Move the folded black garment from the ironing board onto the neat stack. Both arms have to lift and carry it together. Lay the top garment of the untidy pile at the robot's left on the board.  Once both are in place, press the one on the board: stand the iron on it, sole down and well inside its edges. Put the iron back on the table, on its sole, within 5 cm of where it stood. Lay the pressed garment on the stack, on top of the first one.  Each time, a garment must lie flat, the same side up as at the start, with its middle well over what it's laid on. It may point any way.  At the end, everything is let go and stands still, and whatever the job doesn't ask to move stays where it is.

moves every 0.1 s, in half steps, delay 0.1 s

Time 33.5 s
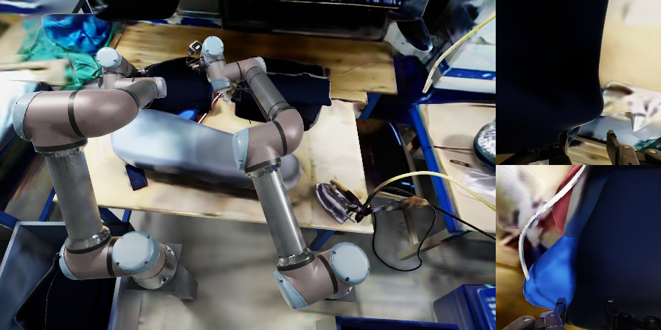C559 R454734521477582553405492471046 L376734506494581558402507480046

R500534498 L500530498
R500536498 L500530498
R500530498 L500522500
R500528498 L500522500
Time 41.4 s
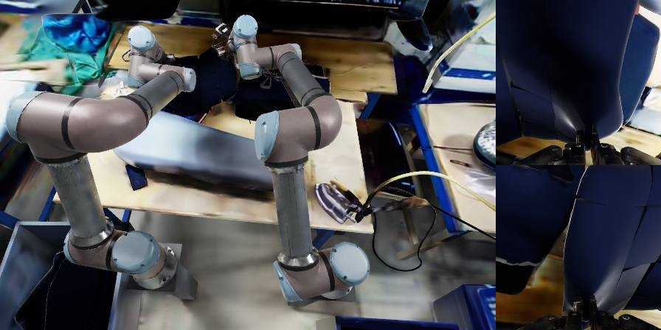C559 R484706510478582553404492471010 L414706497494582557402507481009

R506458480 L508458480
R503468475502498500491 L503468475
R498476470 L499476467
R494482462 L496482462
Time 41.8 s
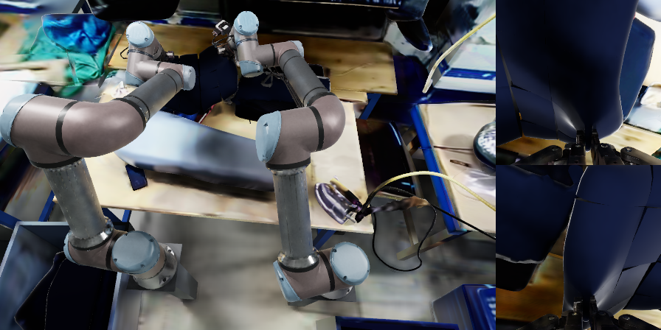C559 R485702508478582553404493471010 L415702494494582557402507481009

R491484459 L493486457500498500491
R487484456 L493486455
R488486453 L490486453
R490486459 L491488459
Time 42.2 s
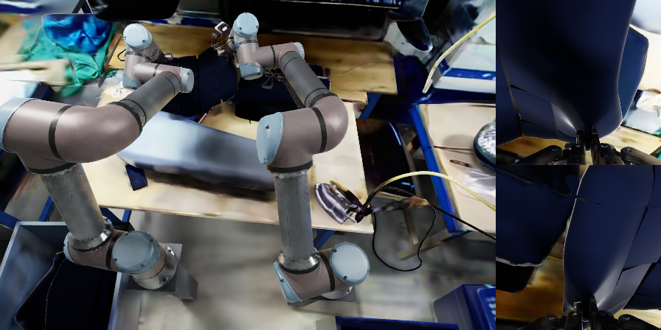C559 R484701503478582553405493471010 L414701489494582557402507480009

R490488459 L491490459
R488490460 L491490459
R487490456500498500491 L489492455
R486492454 L488492453
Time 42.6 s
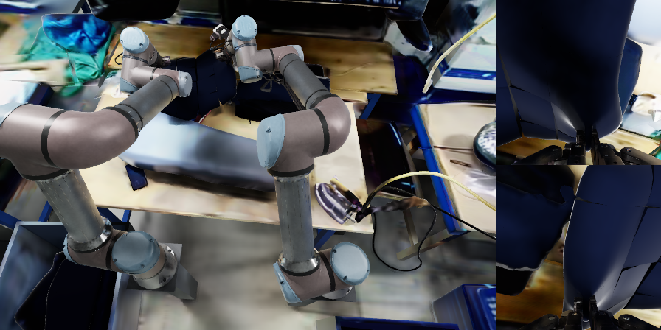C559 R483700498477582553405493470010 L413700484494582557402507480009

R486492454 L488492453502498500491
R486492454 L486492452
R488492460 L489492457
R487492458 L487494458
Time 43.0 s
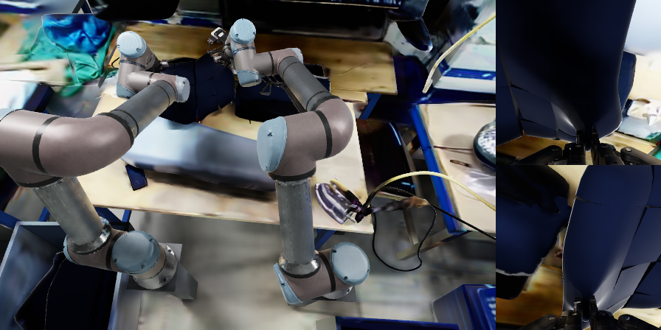C559 R481700493477582552405493470010 L411700478494582557402507480009

R487492458 L487494458
R487492456 L487494456
R486492454502498500491 L486494454
R486492454 L486492454502498500491
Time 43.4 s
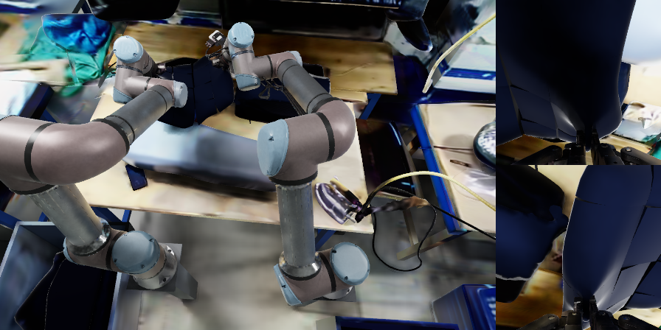C559 R480700488477582552405493470010 L410700474494582557402507479009

R486492454 L486492452
R488492460 L490492459
R487492458 L487494458
R487492458 L487494458
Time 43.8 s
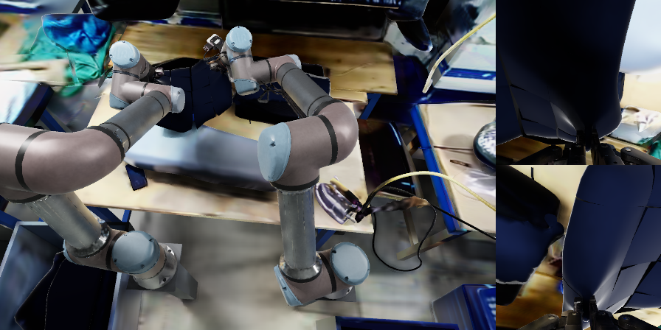C559 R478700483477582552405493469010 L408700467494582557403507479009

R487494456 L487494456
R486494454 L486494454500498500491
R486494454502498502491 L486494454
R486492454 L486494452
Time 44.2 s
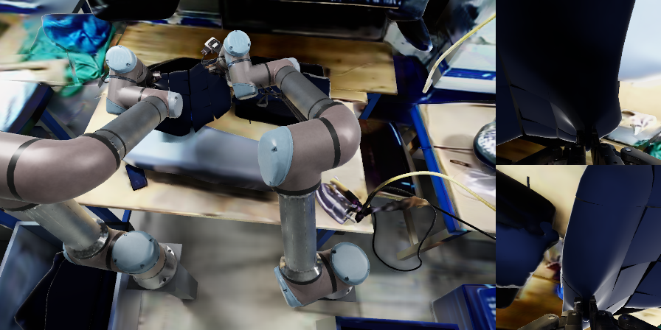C559 R477700478477582552405493469010 L407700462493582557403507479009

R488492460 L487494458
R487492458 L487494458
R487492458 L489494457
R487494456 L489494455502498500491
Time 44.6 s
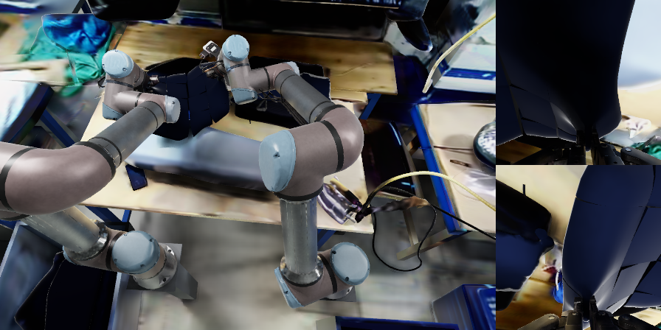C559 R475700473476582552406493468010 L406700457493582557403507478009

R486494454 L488496453
R486494454 L486496452
R486494454500498500492 L486494452
R489494457 L487494458
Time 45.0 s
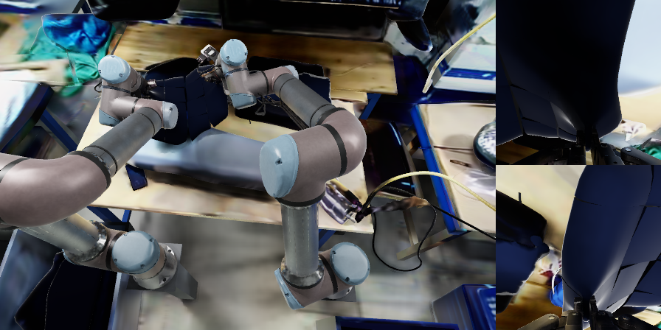C559 R473700467476582552406493468010 L404700451493582557403507478009

R489494457 L487494458
R489492457 L487494458500498500491
R487492456 L487496456
R486492454 L486496454
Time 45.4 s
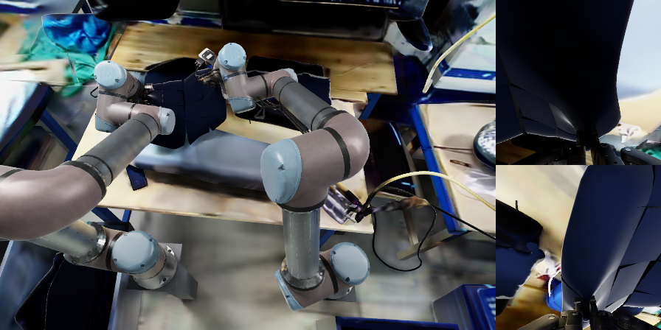C559 R472700463475582552406493467010 L403699446493582557403507477009

R486494454 L486496452
R486494454 L486496452
R488494460 L487496458
R488494460 L489496457502498500491
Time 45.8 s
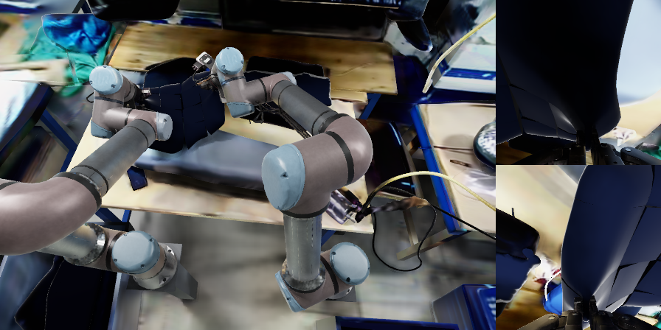C559 R471700458475582552406493467009 L401699441492582557403507477009

R487494458502498500492 L489496457
R487494456 L489496455
R486494454 L486496454
R488494453 L486496452
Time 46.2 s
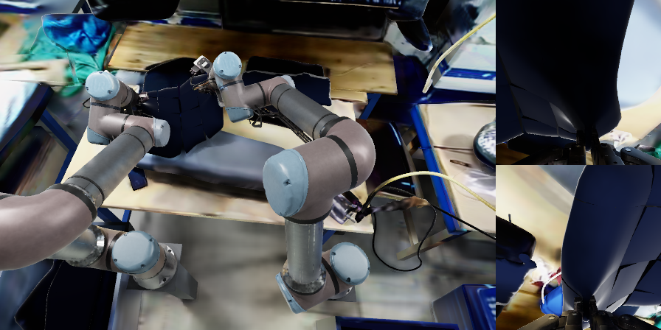C559 R469700453475582552406493466009 L400699436492582557403507476009

R488494451 L486496452
R490494459 L487496458500498500491
R489494457 L489496457
R487494458 L489496457
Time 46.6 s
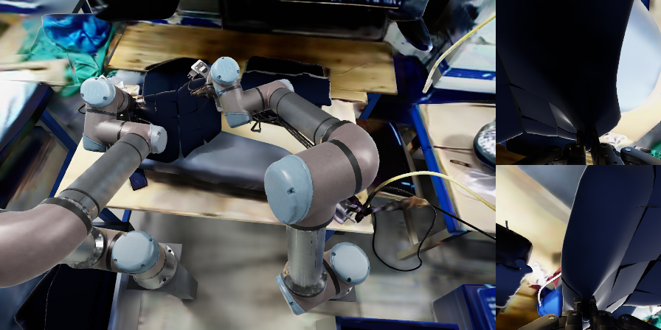C559 R467700447475582552406493466009 L398699430492582557403507476009

R487494456500498500492 L487496456
R486494454 L486496454
R486494454 L486496452
R486494454 L486496452502498500491
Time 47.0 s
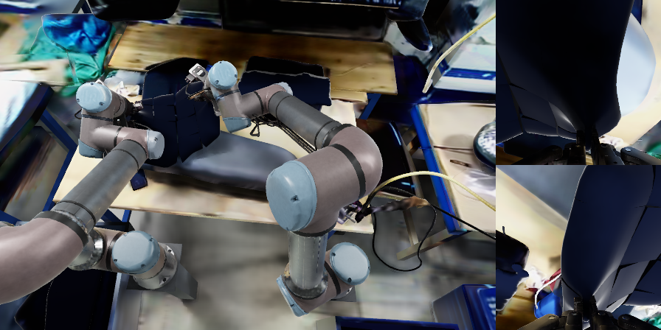C559 R466699443475582551406493465009 L397699426492582557403507475009

R490494459 L489496457
R490498459 L489500457
R490502459 L489504457
R489506457 L487508456
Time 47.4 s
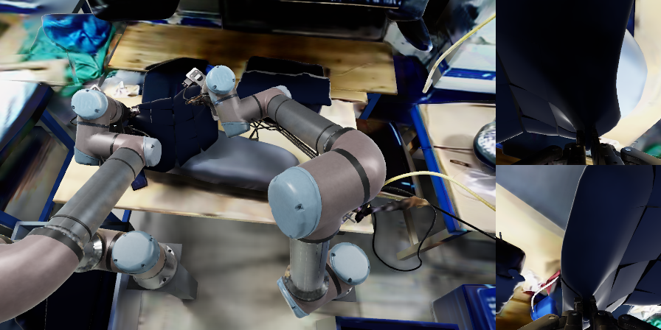C559 R464699438475582551407493465009 L396699420492582557404508475009

R487508456502498502492 L487510456
R487510456 L486512454500498500491
R487510456 L486514454
R490508463 L490510463
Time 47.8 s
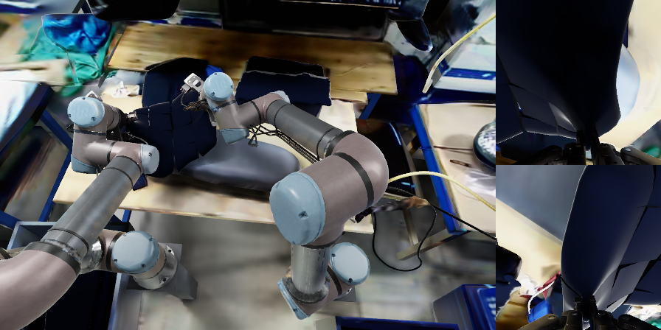C559 R463701433474582551407493464009 L394700415491582557404508474009

R494516473 L492518473
R496524482 L494526483
R500534488 L496536491
R500540492 L497540495
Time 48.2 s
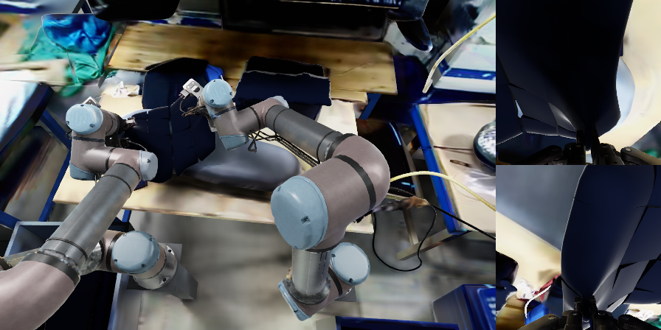C559 R462703430474582552407493464009 L393703411491582557404507474009

R501548494 L497546496
R501548496 L497546496
R501542496 L497540496
R504542497 L495540497
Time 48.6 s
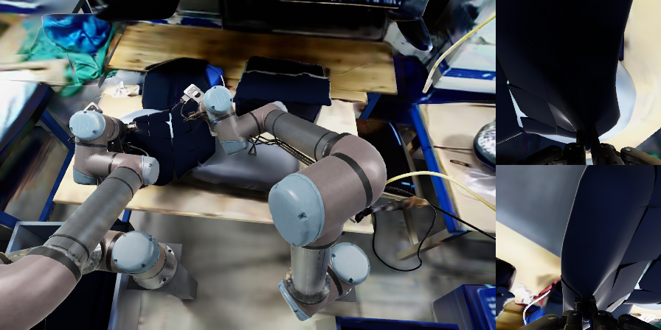C559 R462709429474582552407493464009 L393709411491582557404508474009

R506542499 L493540497
R508544498 L493542497
R510546500 L491544498
R511548502 L491546498
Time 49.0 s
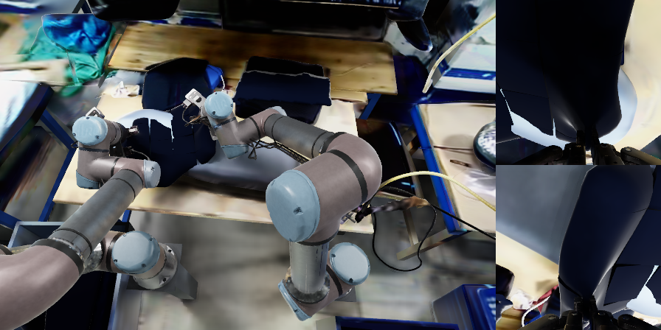C559 R462713429474581552407493464009 L392713410491582557404508474009

R511548502 L489546498
R511542502 L491540498
R511542502 L489540498
R510544500 L491542498
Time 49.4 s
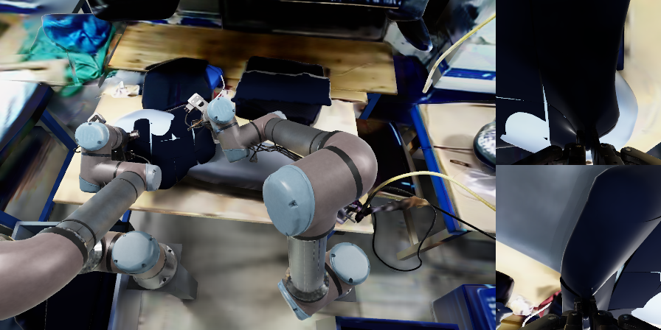C559 R464719430474581552407493464009 L391719410491582557404507474009

R510546500 L489544498
R510544498 L491540498
R508542498 L491538498
R508540498 L491536498
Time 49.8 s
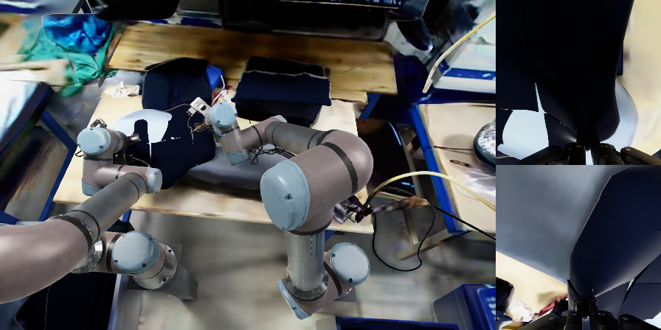C559 R465724430474581552407493464010 L389725409491582557404507474009

R506530499 L494526499
R504522497 L496518499
R504512497 L498510500
R502500498500500500537 L500496500500500500537
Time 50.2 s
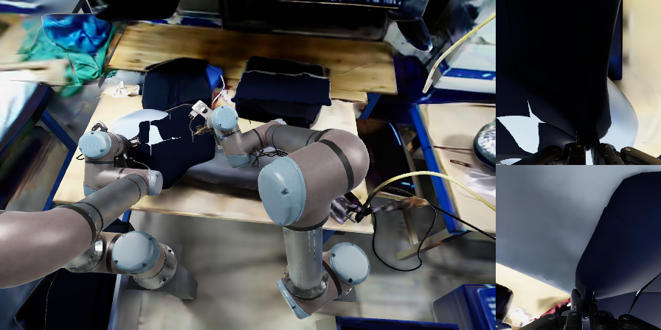C559 R466727430474581552407493464010 L389728409491582557404507474009

R502490498500500500537 L500486500500500500537
R502478498500500500537 L500474502500500500537
R502466498500500500537 L500460502502500502537
R500462500500500500525 L501464504502500502532
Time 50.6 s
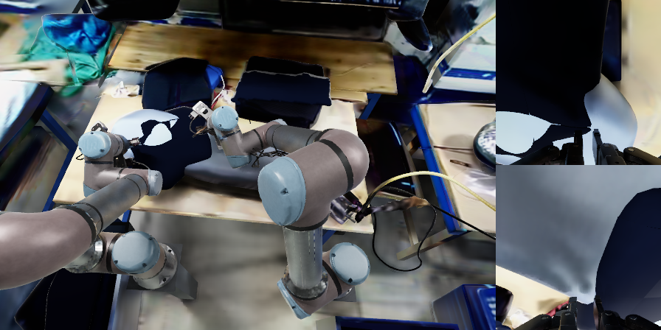C559 R466727430474582552407493464036 L389727409491582556404507474029

R500458500500500500510 L501458504502500502517
R500454500 L503456504
R500450500 L503452504
R500450500 L502452502
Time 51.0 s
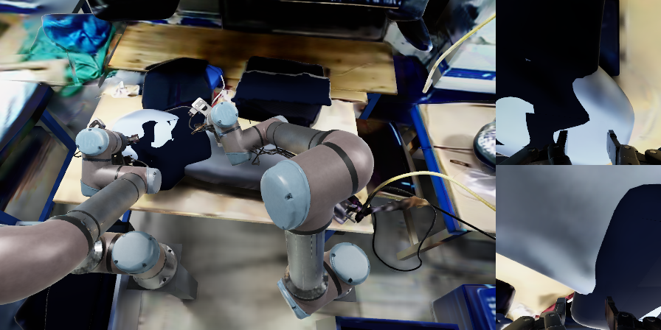C559 R466723430474582551407493464047 L389723409490582557404507474046

R500462500 L500462502
R500472500 L500472502
R500482498 L500482502
R500488498 L500488502
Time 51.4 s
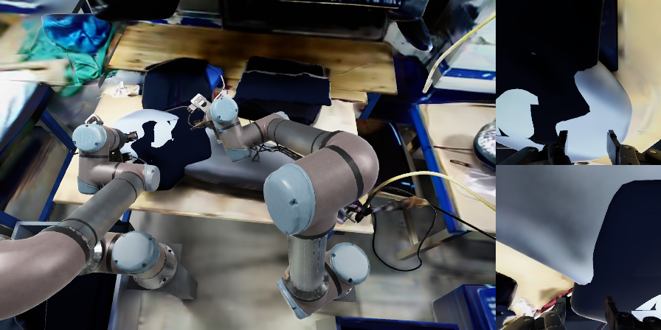C559 R466719430474582551407493464047 L389719409490582557404507474046

R500490498 L500492502
R500492500 L501492504
R500494500 L501494504
R500496500 L500496502
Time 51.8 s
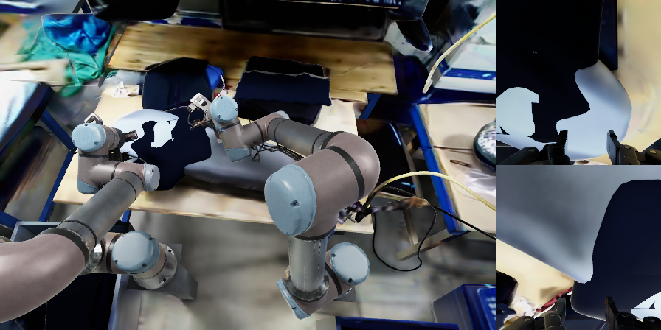C559 R466718430474582551407493464047 L389718409490582557404507474046

hold
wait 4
R509500502
R534498507499500496500
R573492516498498490500
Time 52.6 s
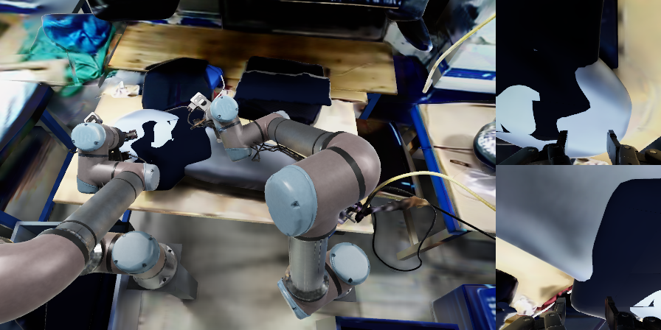C559 R466717430474582552407493464047 L389717409490581557404507474046

R623488522496498482500
R674482523495498475500
R723480519492496469500
R763478507488496464500
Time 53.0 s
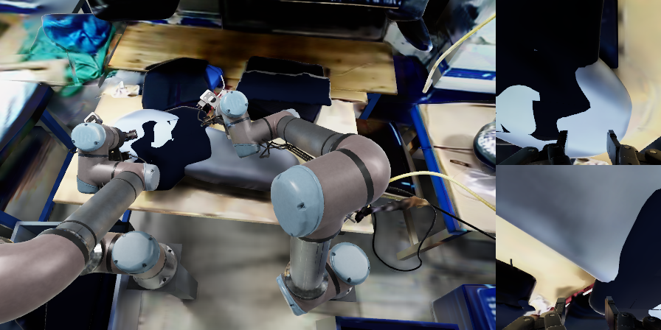C559 R479716432479584551407498464047 L389717409490581557404507474046

R715482501490496471500
R736484484486496470500
R755486461481494469500
R707490463483496475500
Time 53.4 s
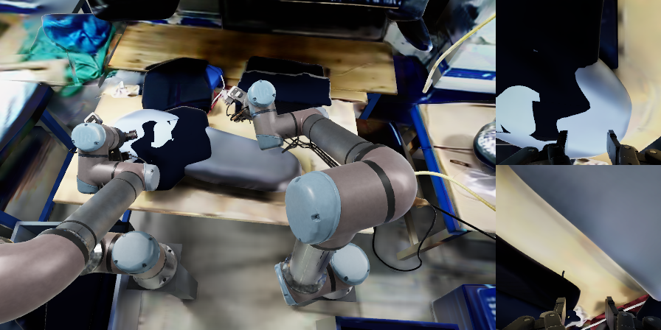C559 R507713433489588547408509462047 L389718409490581557404507474046

R733490440478494474500
R747494412474492473500
R700496422479492480500
R715500394475490479500
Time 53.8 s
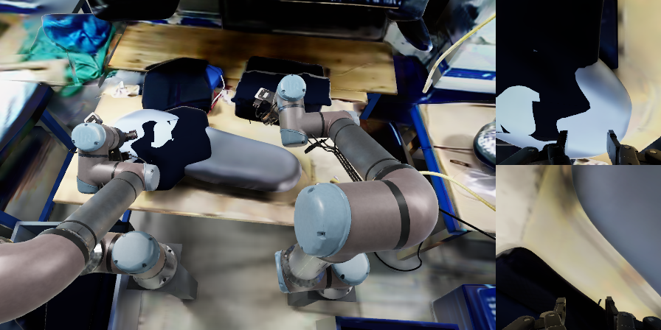C559 R539712425500593538411517458047 L389718409490581557404507474046

R718506367472488481500
R671506387477490486500
R676510362473488487500
R667516341469488490500
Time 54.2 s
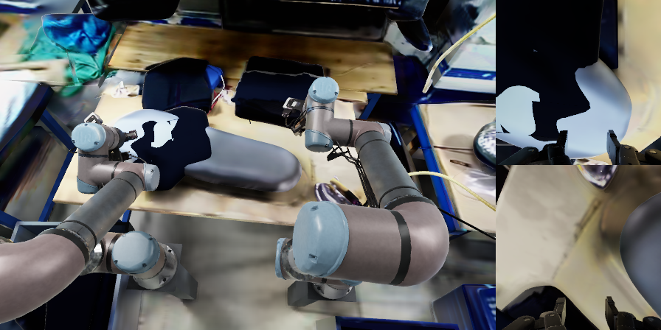C559 R562712412505596529414519452047 L389718409490581557404507474046

R664522315466486493500
R650528297465484497500
R627532294465484501500
R598536302468484505500
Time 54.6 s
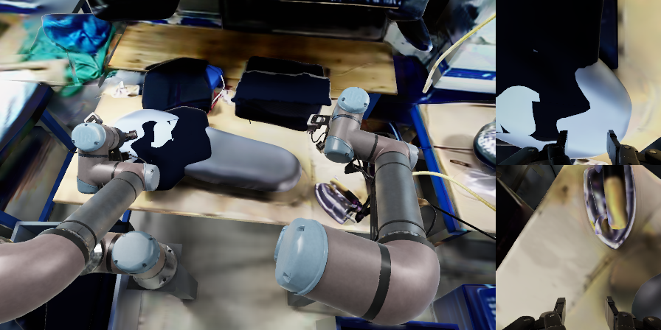C559 R582714390507599516418515445047 L389718409490581557404507474046

R571538318471486508500
R548536339476488511500
R531534363480490510500
R517528392484492510500
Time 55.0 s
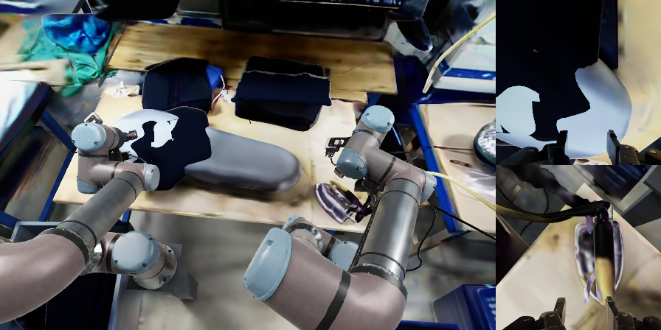C559 R590717371504600506420507440047 L389718409490581557404507474046

R509522423489494508500
R504516450493496506500
R502510471496498503500
R501506485
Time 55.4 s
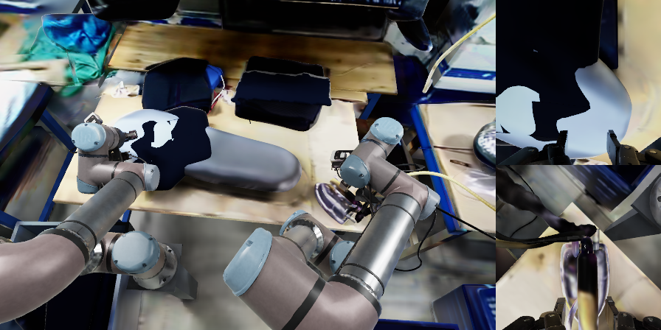C559 R592720360501600501422501437047 L389718409490581557404507474046

R500504492
R499502496
R499502496
hold
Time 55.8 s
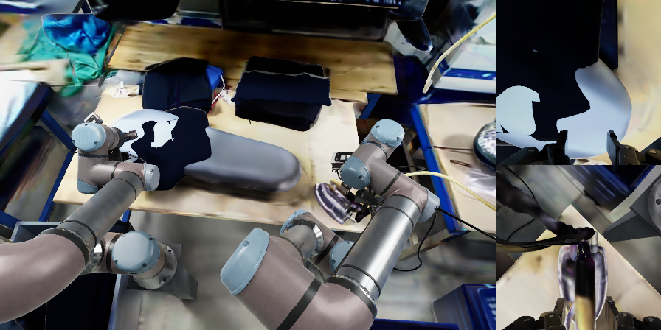C559 R592721359500600500422500437047 L389718409490581557404507474046

hold
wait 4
R500512500500500500520 L494500501
R498524500500502500520 L488500500
R498536500500502500520 L482498500
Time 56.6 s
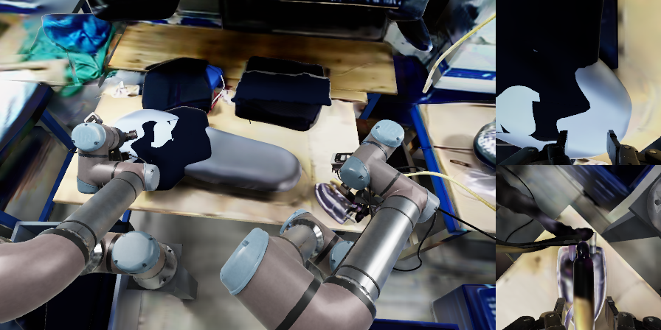C559 R592721359500600500422500437047 L388718409490582557404507474046

R498530502500502500520 L484498499
R498534502500502500506 L484498499
R500538502 L484500499
R500542500 L481500498
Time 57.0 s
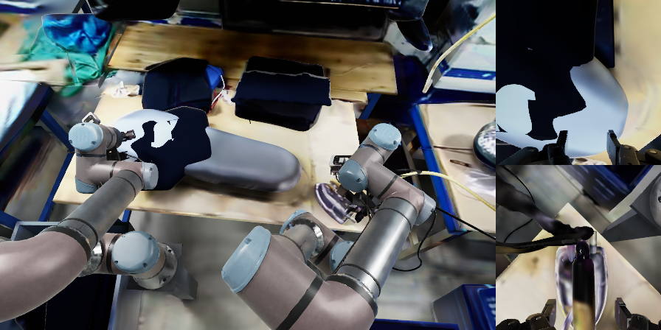C559 R592725359500600500422500438067 L387718409490581557404507474046

R500544500 L481500498
R500546500 L477498499
R500548500 L471498498
R500536502500500500460 L467498499
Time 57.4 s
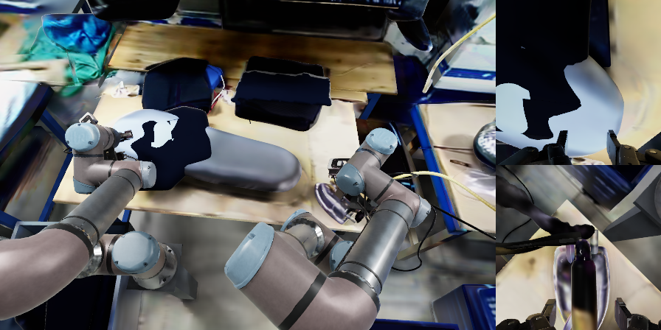C559 R592730359500600500422500438067 L384718409490582557404507474046

R500524502500500500460 L465498497500498500500
R500512502500500500460 L463498498
R500504500 L463498498
R500500500500500500460 L461498498
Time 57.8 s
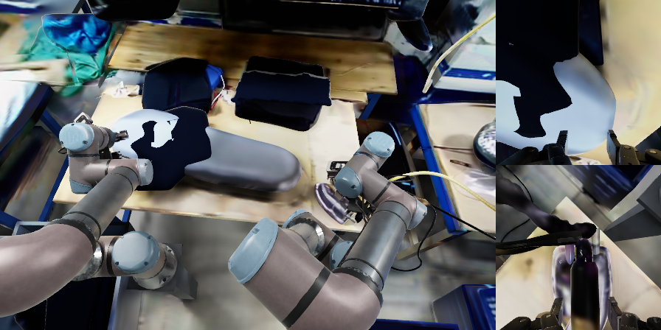C559 R592734359500600500422500438044 L380717409490582557404507473046

R500496500500500500464 L461500498
R500496500500500500470 L461500498
R500496500500500500470 L461500498
R500486502500500500469 L461498498
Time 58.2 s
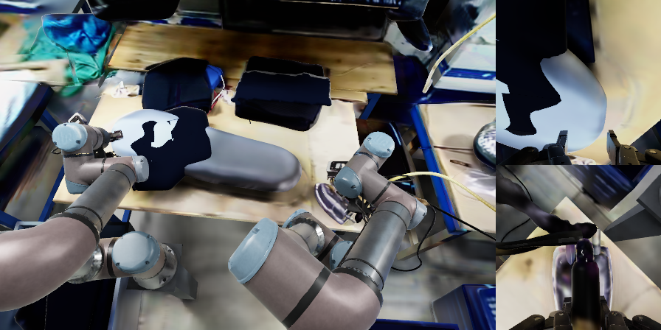C559 R592734359500600500422500438032 L376717409490582557404507473046

R500478502 L461498498
R501466504 L467498497
R503456504 L473498497
R503454504 L479500498
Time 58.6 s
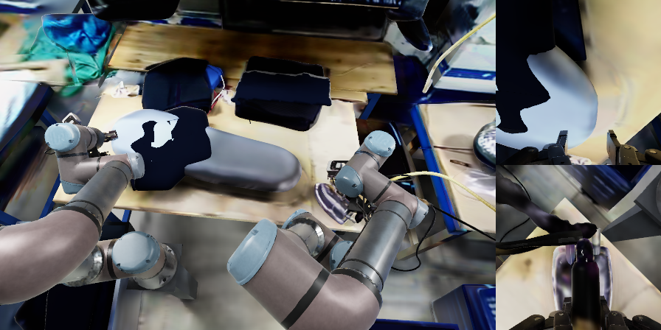C559 R591731359500600499422499438032 L371717408490582557404507473046

R503454504 L484500499
R503456504 L485500499
R503458504 L487500499500498500500
R503464504 L489500498
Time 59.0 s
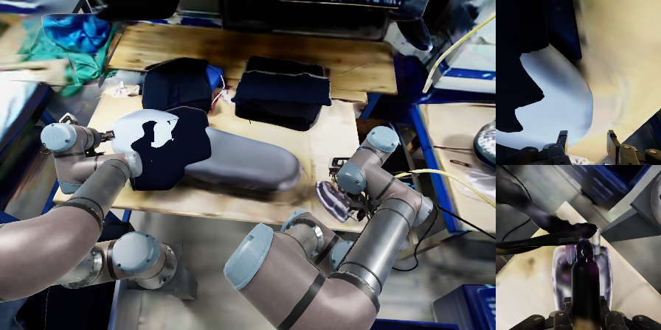C559 R591727359500600499422499438032 L369717408490582557404507473046

R503468504 L490500500
R503470504 L492500500
R503472504 L492498500
R503474504 L494498499
